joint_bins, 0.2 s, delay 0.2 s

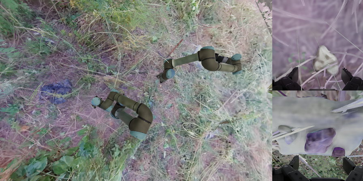R joints -30 -59 57 -46 -62 -153, -41 -932 311, 71 29 -64, -37 93 0, 87. L joints 121 -114 153 -129 -91 111, 126 580 50, 1 0 -100, 98 18 1, 87. Camera 64 443 1243, -3 -26 -97, -48 -84 24

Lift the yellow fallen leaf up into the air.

128 128 128 128 128 128 255 128 134 125 125 128 90 255
